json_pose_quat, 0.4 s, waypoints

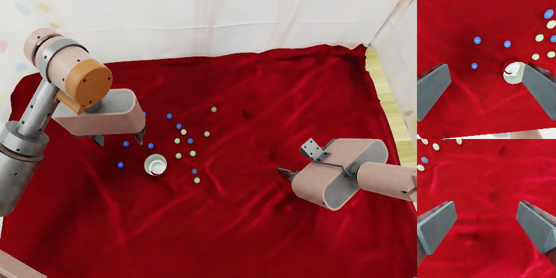R 433 -142 113, 40 29 -87, 61 -80 1, 67. L 502 227 107, -1 -5 -100, 0 -100 5, 78. Camera 258 61 695, 37 -4 -93, -4 -100 2
{"right": {"position": [0.433, -0.142, 0.113], "rotation": [0.078, -0.915, -0.311, -0.247], "gripper": 0.067}, "left": {"position": [0.502, 0.227, 0.107], "rotation": [0.025, 1.000, -0.001, -0.003], "gripper": 0.078}}

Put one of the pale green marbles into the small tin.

{"right": {"gripper": 0.068}, "left": {"position": [0.494, 0.119, 0.072], "rotation": [0.000, 1.000, 0.004, 0.001]}}
